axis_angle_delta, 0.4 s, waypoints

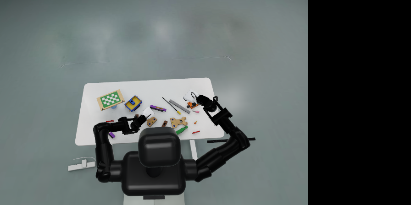R 458 -256 253, -10 14 -98, 81 58 0, 53, tips -45 112 187, -44 183 203, -49 123 148, -68 130 138, -88 137 128. L 440 40 41, 0 0 -100, 70 -71 0, 55, tips 35 103 189, 37 190 199, 43 125 148, 65 130 140, 85 134 133. Camera -90 -7 1309, 47 0 -88, -1 -100 0

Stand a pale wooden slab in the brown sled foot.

right position: 0.0 0.0 0.0; rotation: 0.92 0.29 -0.26 1.0; gripper: 5.1; thumb: 0.0 -0.1 0.0; index: 0.0 0.0 0.0
left position: 0.1 -0.4 -0.3; rotation: -0.40 0.43 0.80 0.6; gripper: 6.2; thumb: 0.0 0.1 0.0; index: 0.0 0.0 0.0
